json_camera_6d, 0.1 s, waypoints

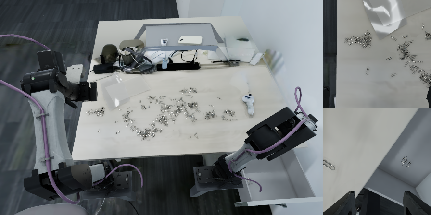R 500 180 821, 2 51 86, 57 70 -42, 44. L -300 -50 670, -2 4 100, 100 -5 2, 90. Camera 867, 0 -52 -85
{"right": {"position": [0.500, 0.180, 0.821], "rotation": [0.818, -0.504, 0.277, 0.574, 0.701, -0.423], "gripper": 0.044}, "left": {"position": [-0.300, -0.050, 0.670], "rotation": [-0.052, -0.998, 0.038, 0.998, -0.051, 0.020], "gripper": 0.090}}

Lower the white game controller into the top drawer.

{"right": {"position": [0.498, 0.106, 0.858], "rotation": [0.609, -0.709, 0.356, 0.793, 0.530, -0.301], "gripper": 0.056}, "left": {"position": [-0.300, -0.050, 0.670], "rotation": [-0.052, -0.998, 0.038, 0.998, -0.051, 0.020], "gripper": 0.090}}
